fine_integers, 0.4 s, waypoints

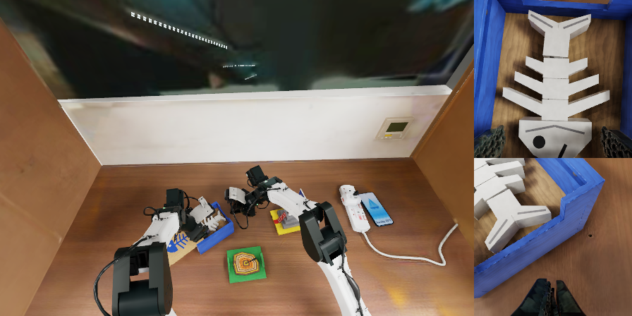R 445 108 53, -2 70 -71, 100 2 0, 0. L 366 227 75, 35 -36 -87, -78 -63 -5, 63. Camera -49 68 882, 69 2 -72, 0 -100 -3
44451,10847,5342,-17433,-17771,-7137,0,36593,22653,7548,25848,-12538,7212,6264

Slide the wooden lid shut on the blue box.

44448,10845,5335,-17433,-17771,-7134,0,36900,22687,11699,25785,-12689,7899,6166
